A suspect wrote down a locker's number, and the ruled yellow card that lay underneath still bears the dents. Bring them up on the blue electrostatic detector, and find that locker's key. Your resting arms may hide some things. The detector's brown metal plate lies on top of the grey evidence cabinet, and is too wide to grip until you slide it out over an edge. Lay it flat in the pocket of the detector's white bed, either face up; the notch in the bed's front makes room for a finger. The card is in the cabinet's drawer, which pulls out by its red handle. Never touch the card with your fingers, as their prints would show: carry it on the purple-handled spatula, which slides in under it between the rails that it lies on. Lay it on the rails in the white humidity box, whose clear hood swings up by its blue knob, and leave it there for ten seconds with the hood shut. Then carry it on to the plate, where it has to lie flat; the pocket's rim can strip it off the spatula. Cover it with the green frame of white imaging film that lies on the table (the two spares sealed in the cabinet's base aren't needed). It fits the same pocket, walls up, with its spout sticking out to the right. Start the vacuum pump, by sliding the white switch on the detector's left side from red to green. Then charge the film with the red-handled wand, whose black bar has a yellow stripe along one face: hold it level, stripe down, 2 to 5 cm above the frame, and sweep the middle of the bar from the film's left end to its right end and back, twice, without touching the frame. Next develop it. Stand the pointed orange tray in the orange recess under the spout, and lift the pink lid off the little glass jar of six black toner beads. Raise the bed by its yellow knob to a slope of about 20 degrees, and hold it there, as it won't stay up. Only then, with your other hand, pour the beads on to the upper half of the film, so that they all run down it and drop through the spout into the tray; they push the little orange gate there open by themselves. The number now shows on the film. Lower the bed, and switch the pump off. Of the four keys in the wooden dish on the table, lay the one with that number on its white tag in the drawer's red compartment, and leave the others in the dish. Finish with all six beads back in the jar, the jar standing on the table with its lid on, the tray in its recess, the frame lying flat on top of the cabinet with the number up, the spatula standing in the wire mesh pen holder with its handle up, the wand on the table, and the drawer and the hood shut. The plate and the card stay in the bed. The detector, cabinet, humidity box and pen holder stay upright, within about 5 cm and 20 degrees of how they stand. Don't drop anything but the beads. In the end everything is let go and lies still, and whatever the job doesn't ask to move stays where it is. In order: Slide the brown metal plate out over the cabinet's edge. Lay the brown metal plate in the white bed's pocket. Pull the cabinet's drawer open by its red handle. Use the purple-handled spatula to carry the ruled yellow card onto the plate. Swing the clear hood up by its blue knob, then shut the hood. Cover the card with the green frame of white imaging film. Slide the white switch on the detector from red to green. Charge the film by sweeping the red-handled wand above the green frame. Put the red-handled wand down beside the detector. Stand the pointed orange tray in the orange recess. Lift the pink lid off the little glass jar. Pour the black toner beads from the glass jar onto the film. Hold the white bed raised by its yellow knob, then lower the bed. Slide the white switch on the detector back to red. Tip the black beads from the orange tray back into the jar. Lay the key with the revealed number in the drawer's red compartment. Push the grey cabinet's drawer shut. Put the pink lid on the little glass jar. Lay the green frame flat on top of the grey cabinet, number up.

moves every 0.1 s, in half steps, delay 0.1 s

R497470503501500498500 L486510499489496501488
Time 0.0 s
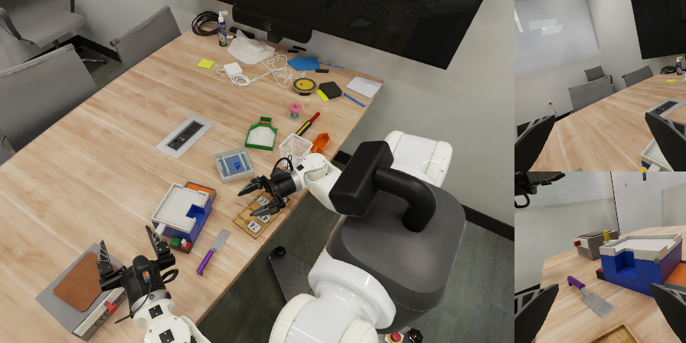C551 R491717385412510454456518588089e588695349 L426663331450502587584525548090e517683228

R495442506504500495500 L473520499476494504488
R495444506507500498500e534496525 L476516501479496504494
R483454517513498490485e536494555 L472520500476494504488
R474460525519494479485 L464528497469492506488
R464448535526492480478 L460528499467492506482
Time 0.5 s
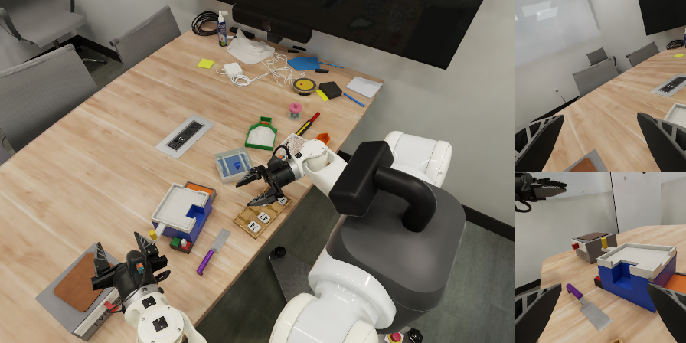C551 R488706388413519454457517589079e592694356 L419668331445517582581537547071e510681227

R463448539526492480485e499480607 L460530499465494505488
R463448539526492477480e497470621 L460530499465496505482
R465452536526492477487 L460530499466496504488
R461448538526492480486 L460530499466496504483
R461448538525490479492e465440616 L460528499465496502488
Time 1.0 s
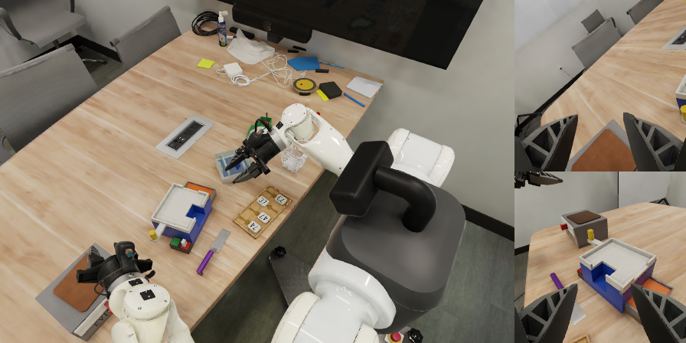C551 R479694398423546456454507588048e588688382 L409676329439539569576553537043e494674226

R463450539523490478495e463422619 L460530499463498501483
R465452541524490476500 L460528499465500502488
R477470522516494487500 L460530496466500501484
R490488510505498497500 L460530496464500500489
R502504501e516480518 L457530496463500498489
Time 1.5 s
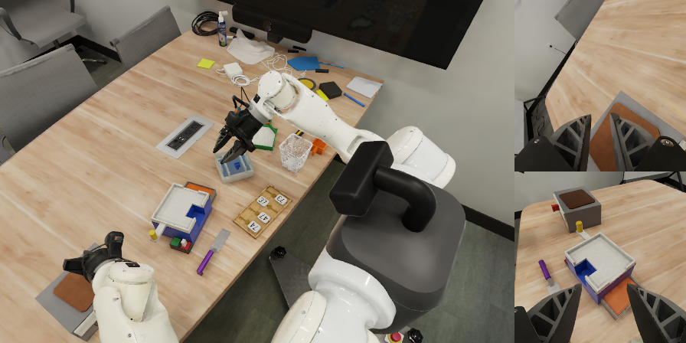C551 R472683406434564461448500586042e579674404 L399684329438558553575563519016e478665229

Re519476521 L457530496463500498494
R502504504 L458530494466500498500
L460530496465502495500
L476516498480502496500
Re517482514 L477512500483502499495
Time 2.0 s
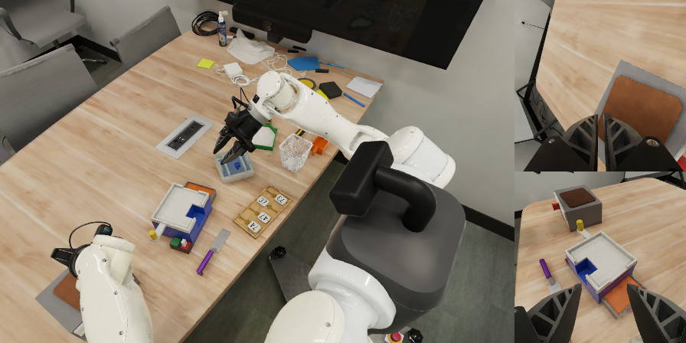C551 R472683406435564460448500585042e581671406 L389691328440573534577564499005e466656239

Re517480517 L475520496478502498495
L474518497480502496500
L486510499487500497500
L487508500488500498500
L487510500488502498500e492504522
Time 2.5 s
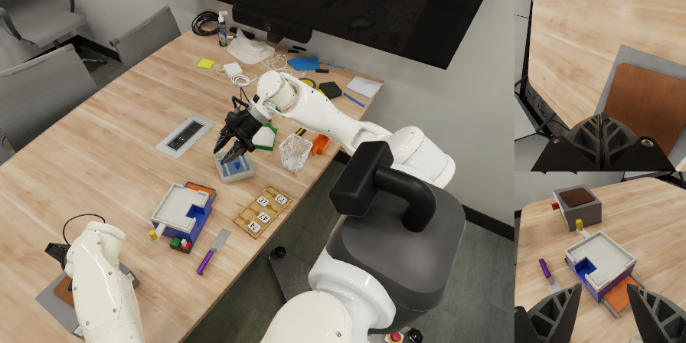C551 R472684406435565460448500585042e582669407 L384695327442578523578561488000e461653245

L487510497490502497500e495506522
Re512486510 L490508500493500497500
Re512486510 L488506498493500499500
L492506501493500499500
L491508498493500499500
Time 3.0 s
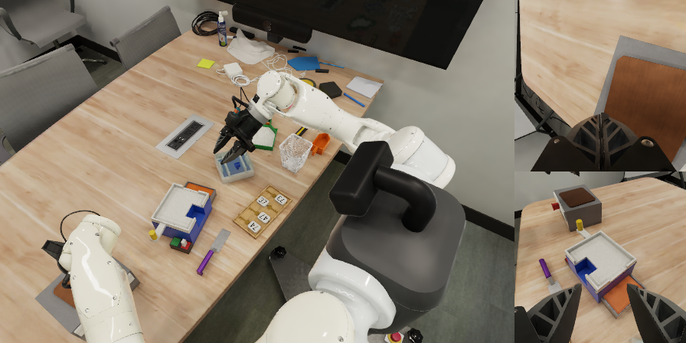C551 R472684406435565460448500586042e583667409 L381697327444581517579559482000e459652250

L493506499493500499500
L496504499
hold
hold
hold
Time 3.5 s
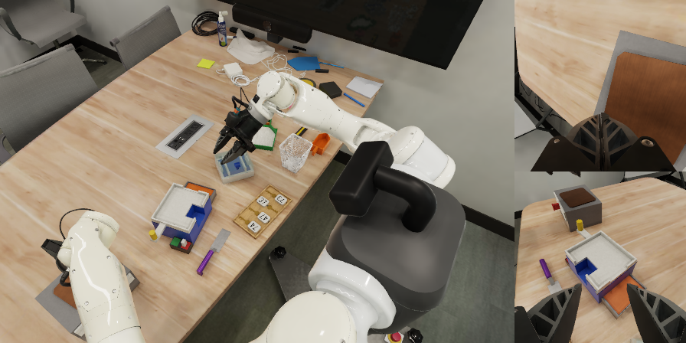C551 R472684406435564460448500586042e584667409 L380697327444582514579558480000e458652252

hold
L480524502
L461546507
L466548504
L465548505
L458552507
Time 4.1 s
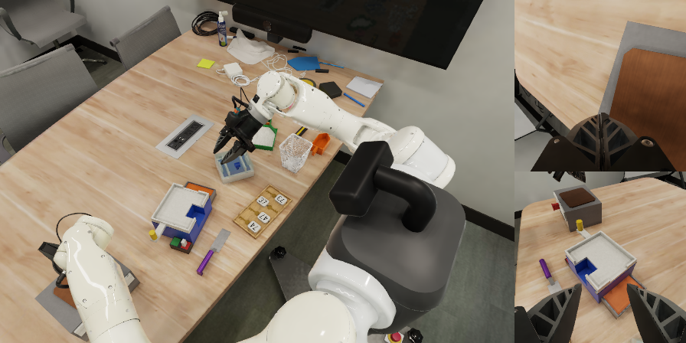C551 R472684406435564460448500586042e584667409 L373705328444581514579558480000e458654257

L465546505
L480534502
L486528501
L494528501
L501528498
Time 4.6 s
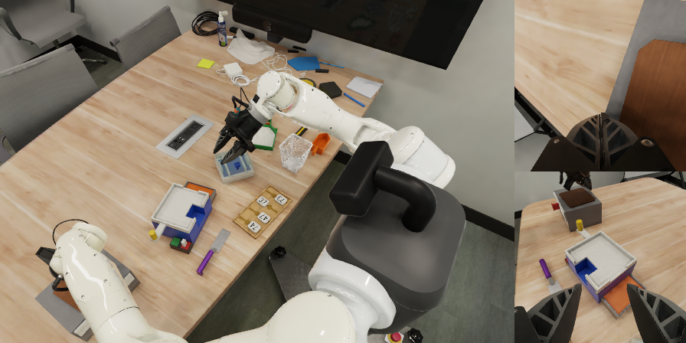C551 R472684406435564460448500586042e584667409 L367714329444581514579558480000e459657264

L503516500
L503510500
L521510494
L537510489
L547510486
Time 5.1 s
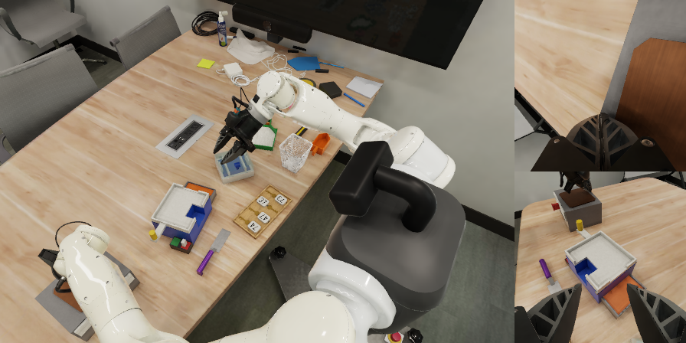C551 R472684406435564460448500586042e584667409 L368716329443581514578559480000e459658263

L547510486
L547510489
L547510489
L548510488
L548510488
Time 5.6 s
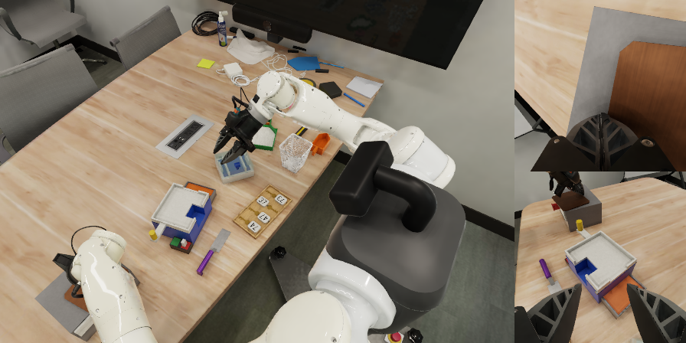C551 R472684406435564460448500586042e584667409 L378716326443581514578559481000e462660255

L532510492e513516484
L515510497e510514498
L508486499
L508462499
L522462492507506508514
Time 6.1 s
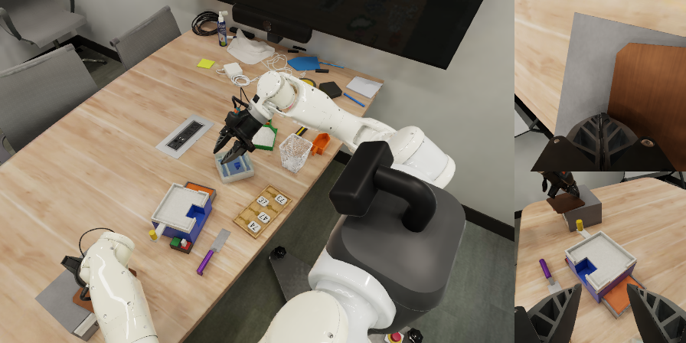C551 R472684406435564460448500586042e584667409 L383714325444582514580557480000e464661249

L539476483512514520508
L564500472514518524508
L569502471517520527500
L572504471518520525509e577506405
L571502470515520525506e575494414
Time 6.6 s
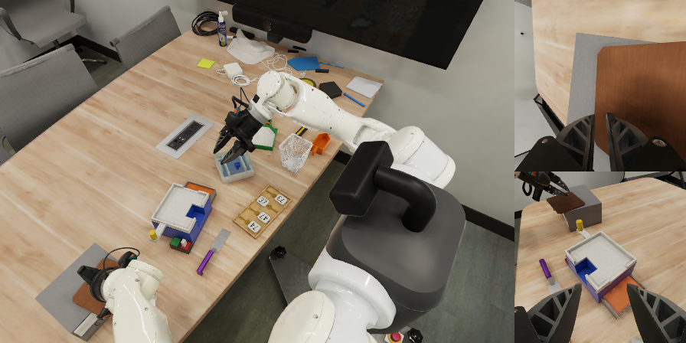C551 R472684406435564460448500586042e584667409 L395710320432566532563575479012e474661231

L545504480508510512500
L539504480507508511507
L539496483512512517507
L546508481509512515500
L526504487504506508500
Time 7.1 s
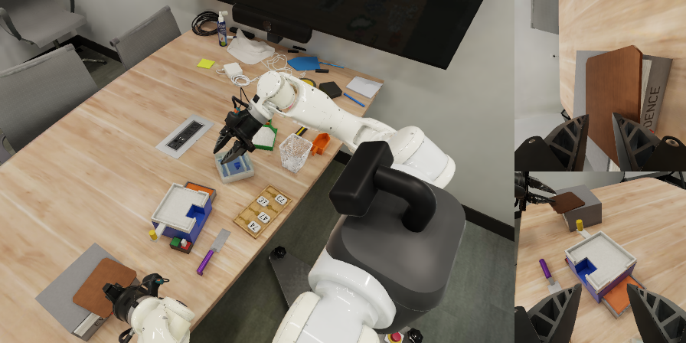C551 R472684406435564460448500586042e584667409 L406709315427550546547586481023e486658217

L522504489503506505507
L520498491507506508507
L522504489505504507500
L518500491505504507500
L516500493503504505500
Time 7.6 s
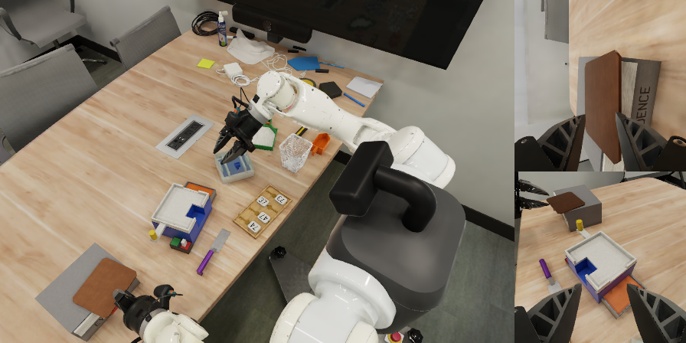C551 R472684406435564460448500586042e584667409 L412710313426542552540590483030e490654213

L515502494503504505500
L515500494503504505500
L513500493503504505500
L508498496
hold
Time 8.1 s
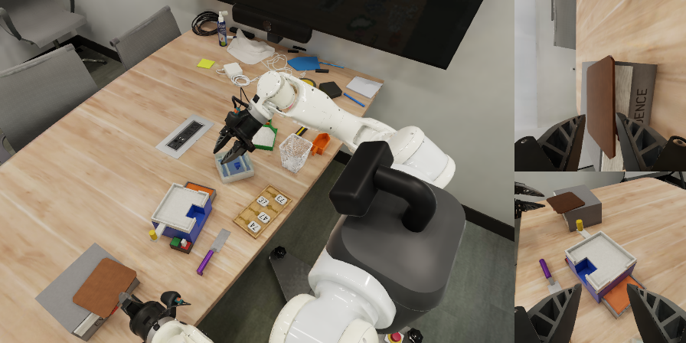C551 R472684406435564460448500586042e584667409 L415710311426537556535592484030e491652211

hold
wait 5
L500508500506506512500
L500516500514512524500
L503534493515512525500
L501534493514512527500
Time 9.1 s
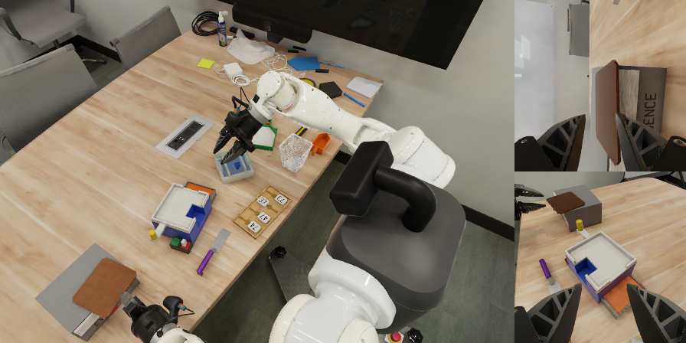C551 R472684406435564460448500586042e584667409 L416710312426523563521597490030e494656211

L498530496514512527500
L497528495514512527500
L487522507507506516500
L476516517
L477502522502500501500
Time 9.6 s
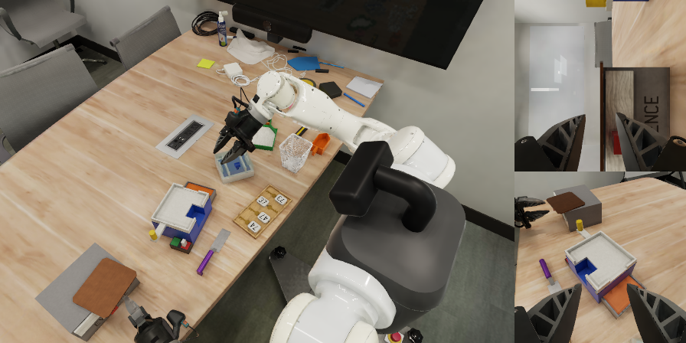C551 R472684406435564460448500586042e584667409 L414715312430501571501600499030e498667217

L482502519
L486504514
L489502514
L490504512
L490502512
